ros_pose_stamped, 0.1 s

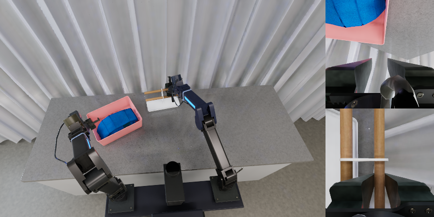R 644 -25 150, 61 41 -68, 71 8 70, 15. L 349 443 244, 65 21 -73, -44 89 -13, 26. Camera -148 50 1085, 56 -4 -83, -9 -100 -2
right_pose: {position: {x: 0.6436, y: -0.0247, z: 0.1504}, orientation: {x: 0.561, y: 0.724, z: 0.380, w: 0.129}}
right_gripper: {position: 0.0152}
left_pose: {position: {x: 0.3492, y: 0.4426, z: 0.2440}, orientation: {x: -0.237, y: 0.899, z: 0.023, w: 0.368}}
left_gripper: {position: 0.0260}

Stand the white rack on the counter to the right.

right_pose: {position: {x: 0.6458, y: -0.0543, z: 0.1621}, orientation: {x: 0.572, y: 0.707, z: 0.389, w: 0.148}}
right_gripper: {position: 0.0000}
left_pose: {position: {x: 0.3491, y: 0.4426, z: 0.2440}, orientation: {x: -0.237, y: 0.899, z: 0.023, w: 0.367}}
